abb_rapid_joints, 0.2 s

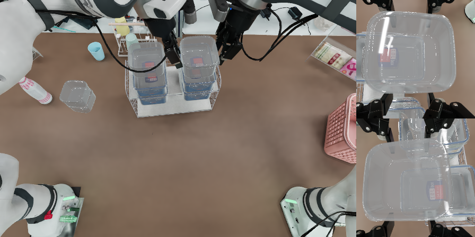R joints 63 5 -31 -93 23 98 -65, 437 -119 426, -16 30 -94, 98 11 -13, 57. L joints -87 16 49 -86 -31 104 48, 424 9 427, -9 -34 -94, -98 -13 14, 57. Camera 1 4 909, 40 1 -91, 1 -100 0
T_ROB_R: MoveAbsJ [63.3,4.5,-30.8,-92.5,22.6,97.5,-64.5], vmax, fine, tool0;
T_ROB_R: g_MoveTo 56.9;
T_ROB_L: MoveAbsJ [-87.0,15.7,49.4,-85.9,-30.9,103.6,48.1], vmax, fine, tool0;
T_ROB_L: g_MoveTo 57.5;

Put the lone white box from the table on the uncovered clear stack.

T_ROB_R: MoveAbsJ [59.1,13.0,-31.9,-83.4,28.2,94.1,-69.3], vmax, fine, tool0;
T_ROB_R: g_MoveTo 56.3;
T_ROB_L: MoveAbsJ [-75.5,23.8,43.2,-75.4,-36.0,100.5,50.6], vmax, fine, tool0;
T_ROB_L: g_MoveTo 57.2;
